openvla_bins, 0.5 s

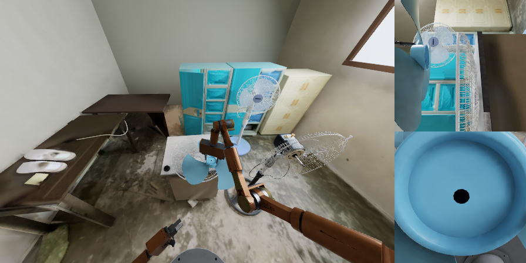R 93 186 725, 1 76 65, 93 23 -28, 66. L -94 489 585, 77 -42 48, 0 76 65, 84. Base. Camera 1459, 0 -76 -65

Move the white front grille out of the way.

128 128 128 128 128 128 77 128 128 128 128 128 128 254 145 139 128
